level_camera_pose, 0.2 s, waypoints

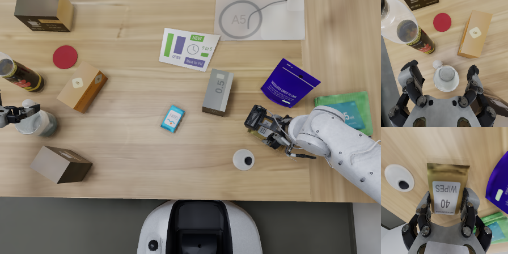R 225 838 124, -23 96 14, 50 0 87, 72. L -533 713 201, 15 76 64, 96 5 -28, 107. Camera 866, -4 98 17, 100 4 0
R556709281477596514550500587072 L367678300515576564596505472107

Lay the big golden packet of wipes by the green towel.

R557712281477596513550500587047 L367678300514576564596505472108
